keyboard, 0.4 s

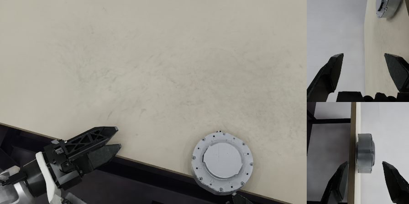R 124 661 119, -50 0 86, 0 -100 1, 57. L -60 595 199, 88 2 47, -1 100 -1, 66. Camera 681, 0 92 40, 100 0 0

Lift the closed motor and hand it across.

R> a4 r1 w10 x6 L> x1
